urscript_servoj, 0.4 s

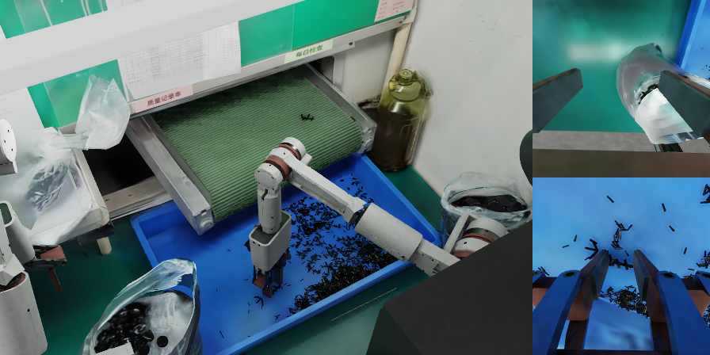R joints 136 -112 -107 -52 -1 105 1, 456 4 29, -5 0 -100, 44 -90 -2, 29. L joints -128 -89 99 -113 -14 150 -20, 473 407 293, 0 -2 -100, 2 -100 2, 78. Camera -44 300 1014, 58 -33 -75, -49 -87 0
servoj([2.3714, -1.9576, -1.8626, -0.9069, -0.0238, 1.8240, 0.0201]) # right
rq_move(160) # right
servoj([-2.2352, -1.5564, 1.7342, -1.9786, -0.2513, 2.6147, -0.3562]) # left
rq_move(0) # left

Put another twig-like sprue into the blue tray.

rq_move(115) # right
